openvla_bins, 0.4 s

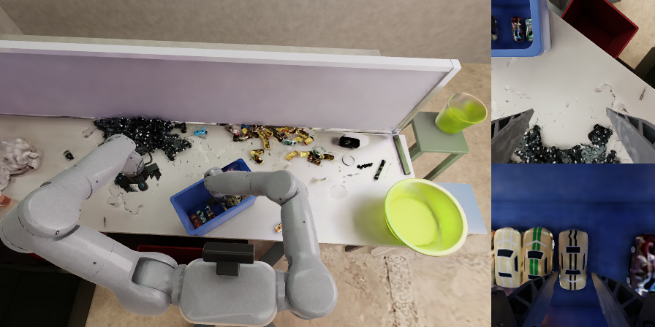R -105 177 1247, -1 44 90, -84 48 -24, 38. L -382 77 1031, -1 44 90, -85 47 -24, 82. Camera 1224, 1 -44 -90

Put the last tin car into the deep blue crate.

128 95 61 127 129 130 153 128 128 128 128 128 128 255
